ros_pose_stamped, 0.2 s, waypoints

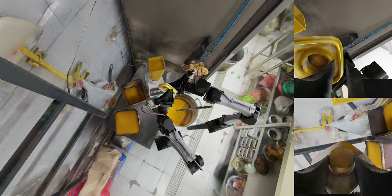R 332 164 377, 69 69 -23, -18 -15 -97, 52. L 294 188 417, 86 -36 37, -46 -21 86, 22. Camera 98 386 1156, 25 -7 -96, -30 -95 -1
right_pose: {position: {x: 0.3318, y: 0.1638, z: 0.3766}, orientation: {x: -0.721, y: 0.310, z: -0.231, w: 0.575}}
right_gripper: {position: 0.0518}
left_pose: {position: {x: 0.2942, y: 0.1884, z: 0.4168}, orientation: {x: 0.518, y: 0.218, z: 0.580, w: 0.589}}
left_gripper: {position: 0.0218}

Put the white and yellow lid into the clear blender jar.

right_pose: {position: {x: 0.3315, y: 0.1640, z: 0.3799}, orientation: {x: -0.719, y: 0.310, z: -0.232, w: 0.578}}
right_gripper: {position: 0.0112}
left_pose: {position: {x: 0.2778, y: 0.2095, z: 0.4114}, orientation: {x: 0.525, y: 0.221, z: 0.577, w: 0.585}}
left_gripper: {position: 0.0223}
